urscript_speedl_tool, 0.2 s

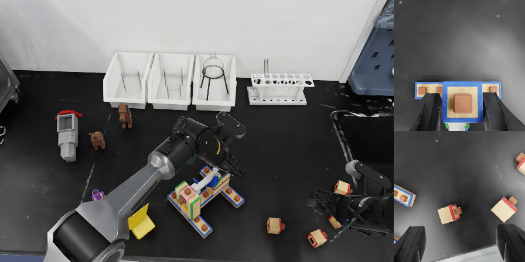R 286 589 271, -16 88 44, 88 33 -35, 56. L 71 613 418, 36 87 33, 66 1 -75, 31. Camera 766, 0 76 65, 100 0 0

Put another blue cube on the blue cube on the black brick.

speedl(in_tool([0.000, 0.000, 0.000, 0.00, 0.00, 0.00]), a=5) # right
rq_move(109) # right
speedl(in_tool([-0.004, -0.006, 0.020, 0.00, 0.00, 0.00]), a=5) # left
rq_move(255) # left
